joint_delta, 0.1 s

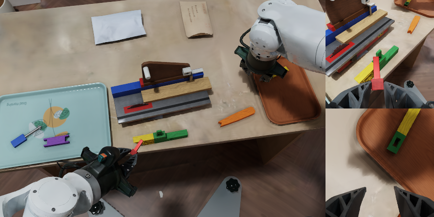R joints -2 -51 -24 -66 172 15 -64, 512 -290 70, 8 -14 -99, -70 -72 4, 33. L joints 55 -8 -12 -139 -61 17 17, 303 92 133, 52 -56 -64, -73 -69 1, 14. Camera 87 43 824, 43 -6 -90, -14 -99 0

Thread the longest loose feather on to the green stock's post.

R473489530605561415478501 L500500500500500500500486
